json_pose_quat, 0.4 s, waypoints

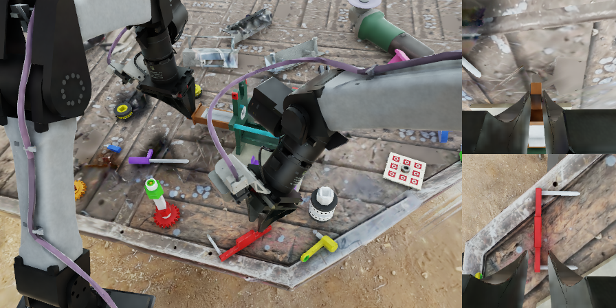R 169 34 54, -49 51 -71, 74 67 -2, 21. L 410 210 65, 0 1 -100, 97 -24 0, 12. Camera -82 1 558, 61 15 -78, 15 -99 -8
{"right": {"position": [0.169, 0.034, 0.054], "rotation": [0.354, -0.379, -0.842, -0.146], "gripper": 0.021}, "left": {"position": [0.410, 0.210, 0.065], "rotation": [0.002, -0.787, -0.617, -0.001], "gripper": 0.012}}

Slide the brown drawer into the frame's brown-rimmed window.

{"left": {"position": [0.409, 0.213, 0.064], "rotation": [0.034, -0.781, -0.623, -0.023], "gripper": 0.000}}
